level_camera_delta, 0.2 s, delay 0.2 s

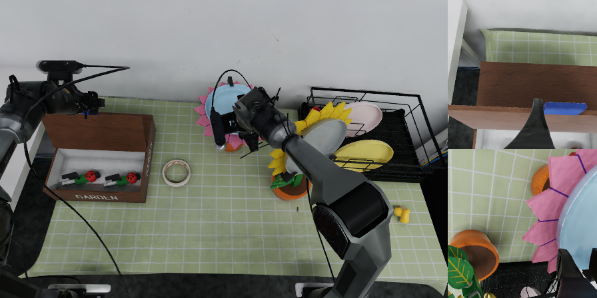R 111 651 413, 10 93 36, -23 -33 92, 18. L -310 624 451, 0 84 54, 100 -2 2, 55. Camera 893, 7 88 47, 100 -8 0

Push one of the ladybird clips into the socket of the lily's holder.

R500500500500500500499 L479517452476455476495
